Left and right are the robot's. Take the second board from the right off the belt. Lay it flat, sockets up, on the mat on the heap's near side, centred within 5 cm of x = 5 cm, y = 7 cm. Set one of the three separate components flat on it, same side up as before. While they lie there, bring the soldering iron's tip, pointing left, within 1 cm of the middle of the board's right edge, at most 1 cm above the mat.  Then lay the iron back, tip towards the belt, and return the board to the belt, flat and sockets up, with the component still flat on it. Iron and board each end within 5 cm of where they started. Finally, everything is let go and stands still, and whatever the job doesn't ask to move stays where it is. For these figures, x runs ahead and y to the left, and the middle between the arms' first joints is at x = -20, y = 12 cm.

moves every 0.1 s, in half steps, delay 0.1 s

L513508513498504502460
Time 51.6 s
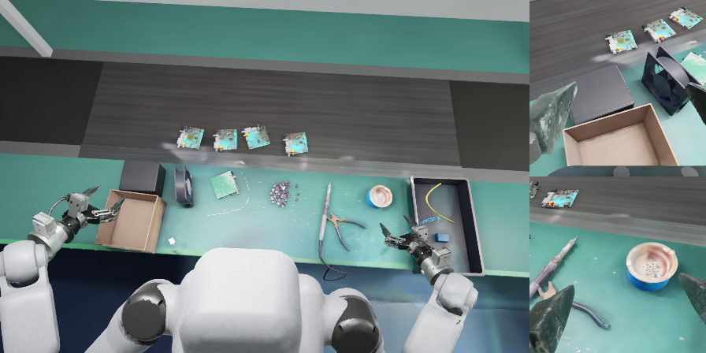C571 R608779305473556578595501531089e580741169 L384741318534558574590502457088e379711177

L528516523496506504460
L554530543495512507460e450458543
L572542557493516507466e432446565
L588556564489522509479
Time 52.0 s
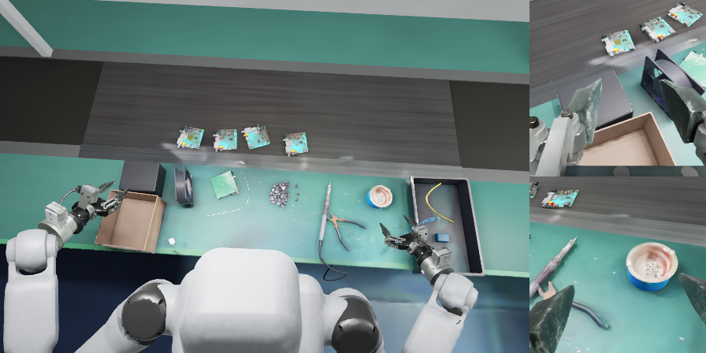C571 R608779305473556578595501531089e580741169 L390745326535561571588504453045e373707183

L591556568489522511488
L591554572489522511500
L589552572489520509500e437450645
L585554572489520509500e450446655
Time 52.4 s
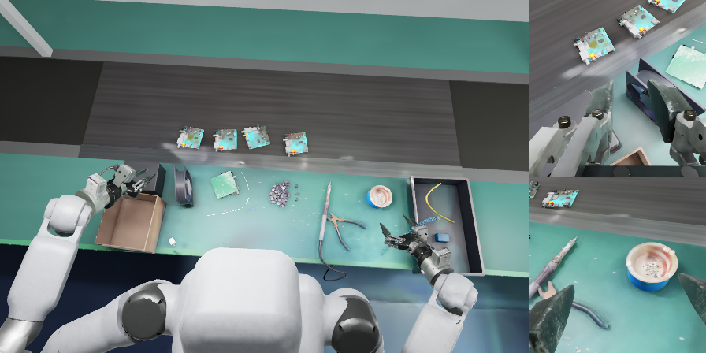C571 R608779305473556578595501531089e580741169 L409756340540569561580507440029e358699207

L583558568489520511500
L581556571489520511500
L581556573489520511500
L579556575489520513500
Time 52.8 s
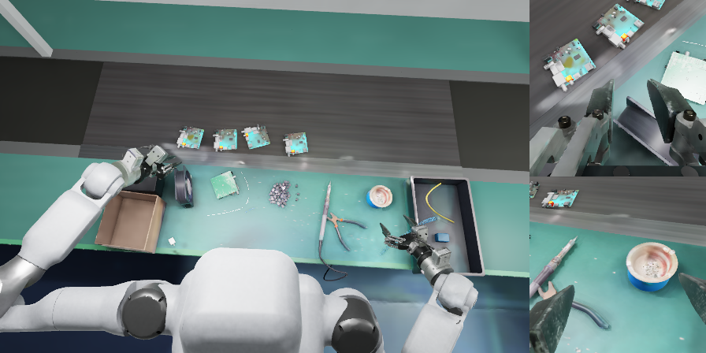C571 R608779305473556578595501531089e580741169 L427766355543576549569507428029e352690241

L579558575489518513500
L578556577491518511500
L575556575491518511500
L574556577489518513500
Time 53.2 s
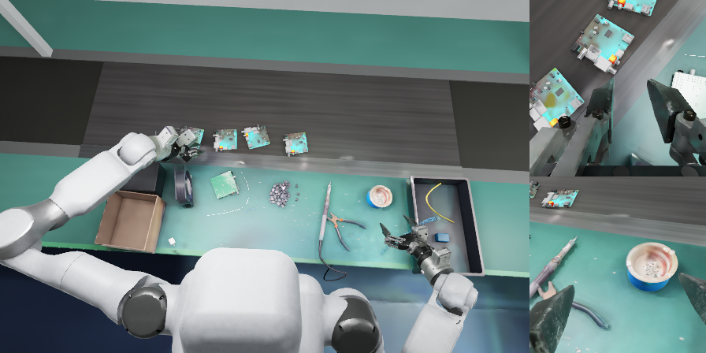C571 R608779305473556578595501531089e580741169 L445777370543582537557507418029e361685275

L576554579489518513500e602482639
L574554581491518511500e615484630
L568554584493518513500
L568554586493516513500
